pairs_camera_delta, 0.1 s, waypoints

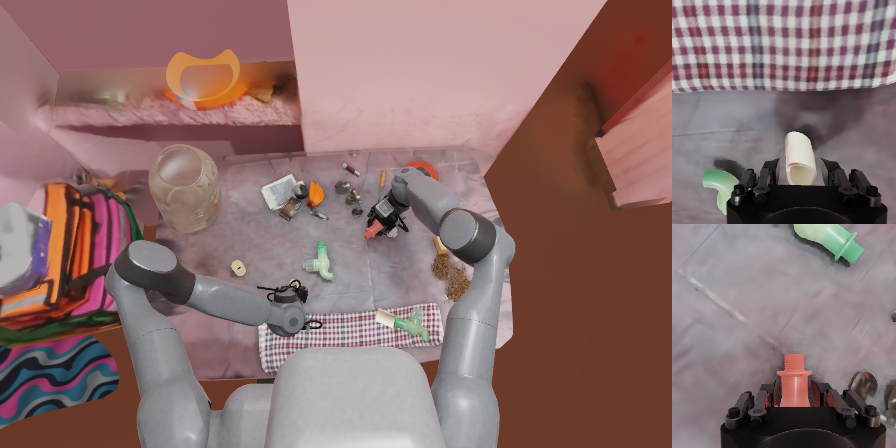R 124 19 1421, -23 41 89, -67 -72 16, 41. L -130 197 1336, -1 -7 100, -100 1 -1, 46. Camera 1355, 1 -36 -93

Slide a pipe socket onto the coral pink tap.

R: position x=+0 y=+0 z=+0 rotation rx=-0.4 ry=-0.2 rz=+0.6 grip=-32 | L: position x=+0 y=+0 z=+0 rotation rx=+0.1 ry=+0.2 rz=+0.2 grip=-30
